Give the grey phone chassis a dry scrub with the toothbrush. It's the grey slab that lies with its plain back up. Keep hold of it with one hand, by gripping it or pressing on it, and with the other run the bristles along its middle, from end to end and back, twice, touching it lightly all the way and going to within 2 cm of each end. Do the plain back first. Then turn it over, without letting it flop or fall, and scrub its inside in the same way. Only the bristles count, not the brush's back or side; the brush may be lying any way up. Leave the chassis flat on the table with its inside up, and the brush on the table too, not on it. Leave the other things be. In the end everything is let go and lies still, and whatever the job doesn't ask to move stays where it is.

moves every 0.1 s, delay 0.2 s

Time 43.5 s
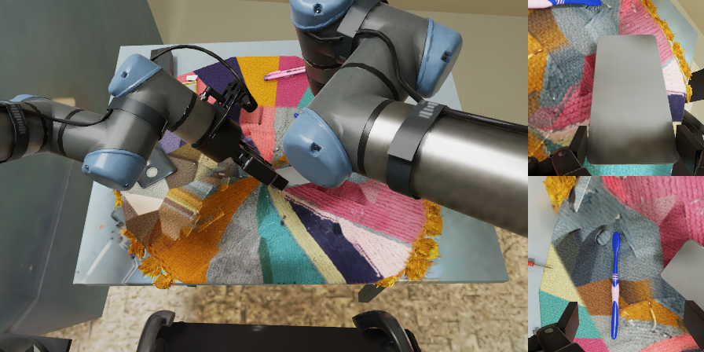C564 R527652352517597518446525419088 L499667331568571479542440432075

R479490453531500526500 L508481496461469514490
R472495457527501528500 L508481495461469515490
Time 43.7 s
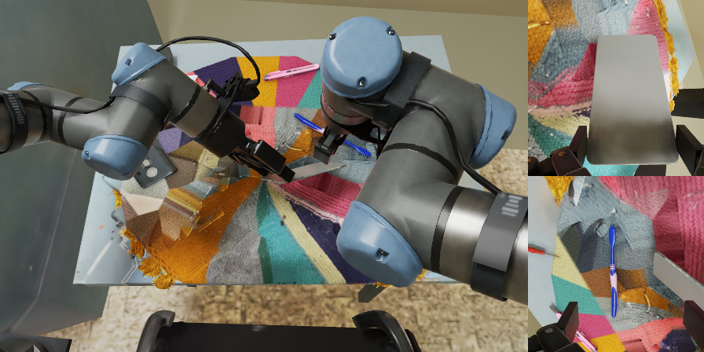C564 R526647342507592539444535425088 L501664330567570474558430458075

R467499460520501526500 L509480494462469516490
R466498461515501523500 L509478494462469516490
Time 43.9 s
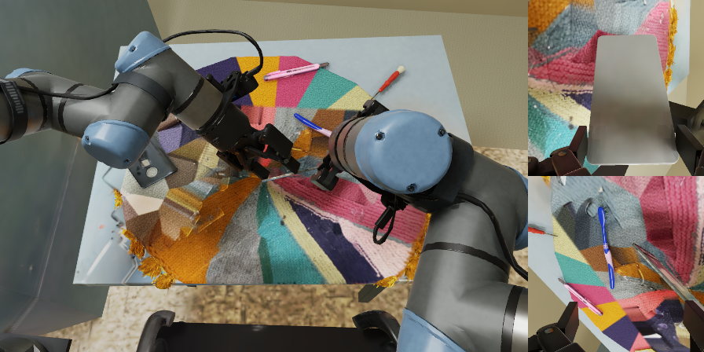C564 R522646334492582556438540433088 L502660329565569470570429489075

R476494470508501514500 L509475494466472516490
R487493478504500507500 L510474494469475515490
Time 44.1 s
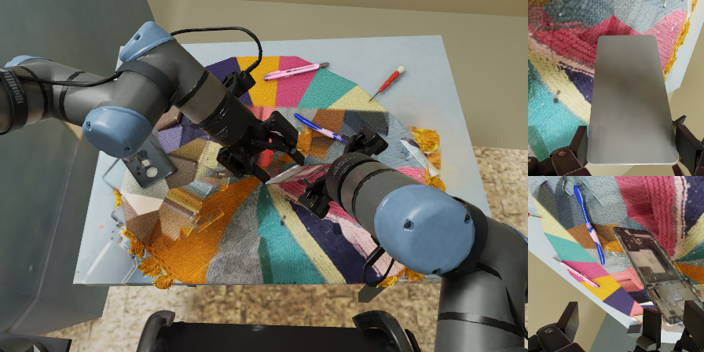C564 R516646327480572566431537438088 L503657328564568466576438519075

R497494490 L509476495480484510490
R499497495 L507481496488491506490
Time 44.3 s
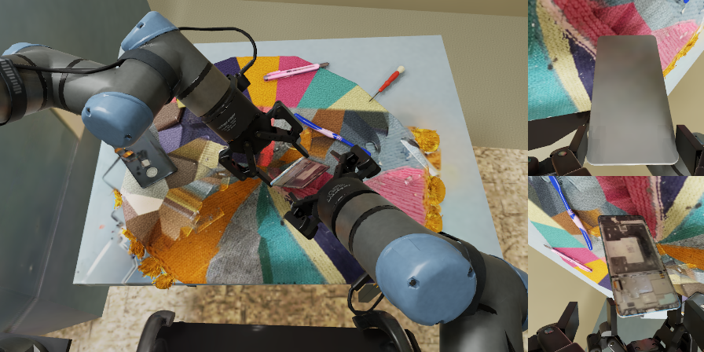C564 R511645322474567569428534440088 L505652327564567463576453545075

L504488498496497501490
L502495499
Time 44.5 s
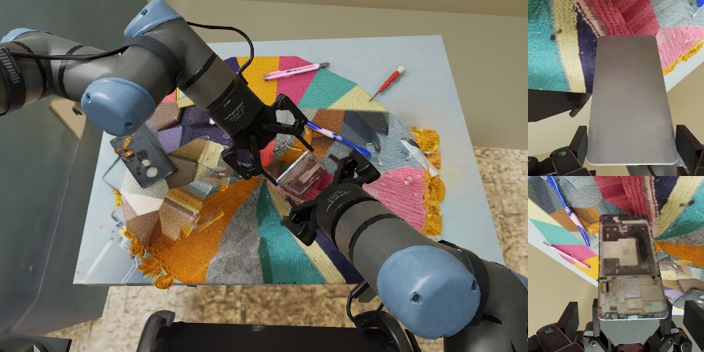C564 R510644320473566570428534440088 L507648326563567461574464557075

hold
hold
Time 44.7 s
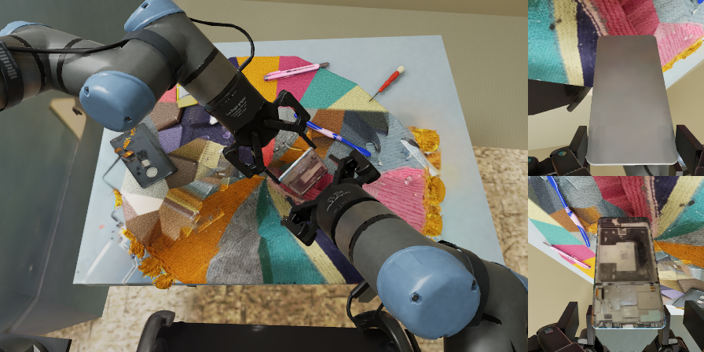C564 R510644320473566570428534440088 L507646325563566460573466559075

hold
hold
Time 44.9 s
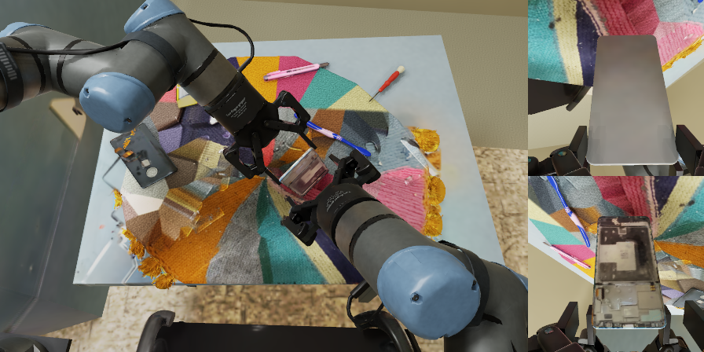C564 R510644320473566570428534440088 L507646325564566460573466560075

hold
R499504504499501499500
R497508508
R494516516499501498500
R492522521
R493520519
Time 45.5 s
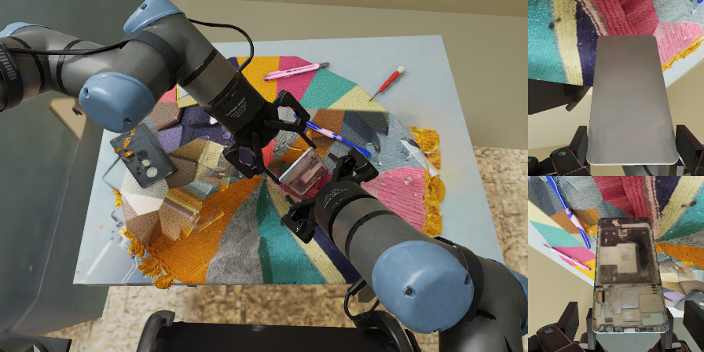C564 R510645321474567570428534440088 L507646325564566460573466560075

R495514514
R498505506499500499477
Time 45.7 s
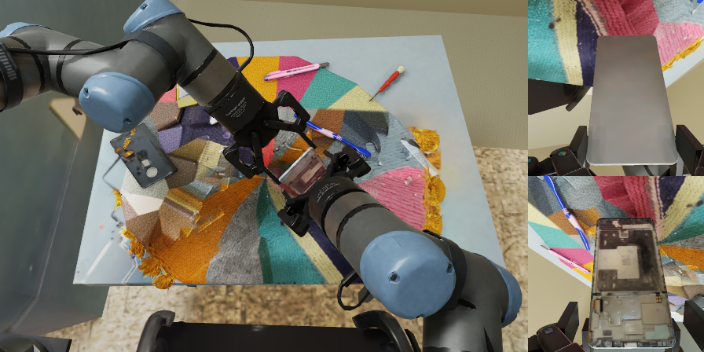C564 R509649325475567570428535440088 L507646325564566460573466560075

R499502502499500499477
R500500499499500500478
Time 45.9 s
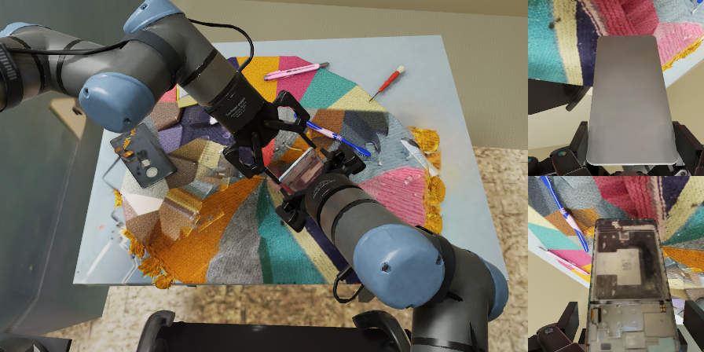C564 R508651327475568569428535440087 L507646325564566460573466560075

R500499500500500500490
R500500500500500500490
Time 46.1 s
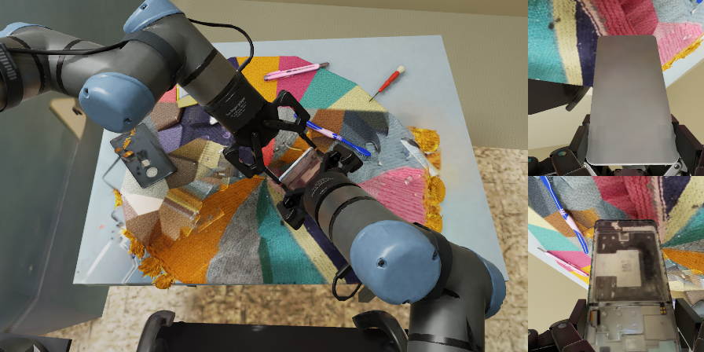C564 R508652327476568569428535440075 L507646326564566460573466560075

R500500500500500500490
hold
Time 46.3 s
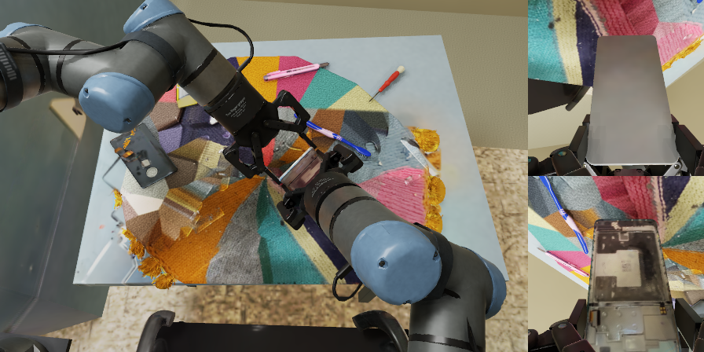C564 R508652327476568569428535440075 L507646325564566460573466560075

hold
L499500501501500501514
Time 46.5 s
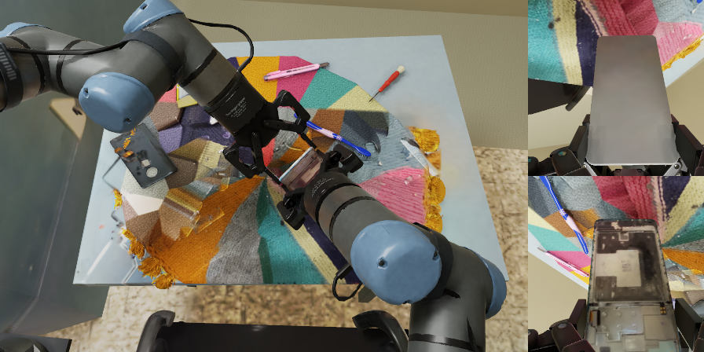C564 R508651327476568569428535440075 L507646325564566460573466560075

L499499501501500501512
R502495495 L494494504500500501512
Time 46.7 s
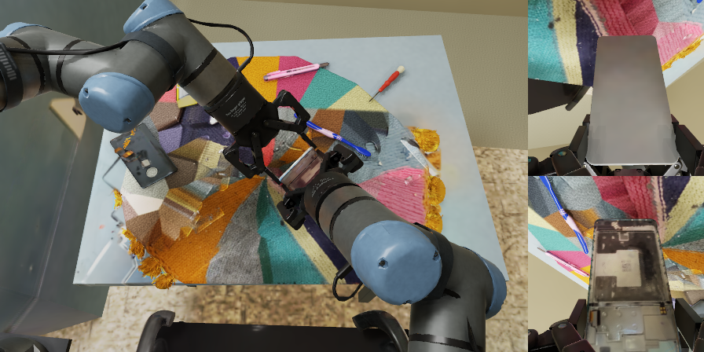C564 R508651327476568569428535440075 L507646325564566460573466560075

R504490490 L491489506
R507489486492509510490 L483482515503504497500
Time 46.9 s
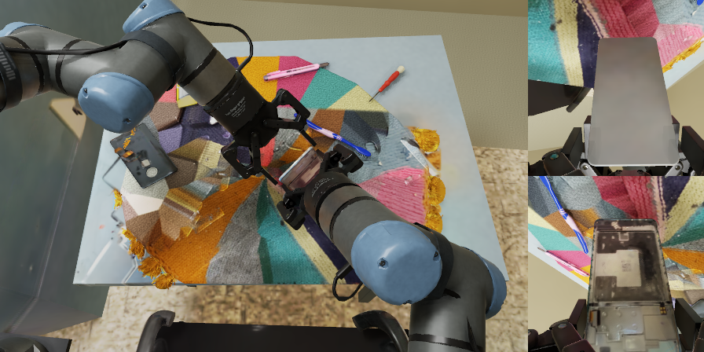C564 R508651327476568569428535440075 L507646326563567461573466560083

R508493487485517520490 L479479520508508496500
R508503492476527530490 L486487530519520489500
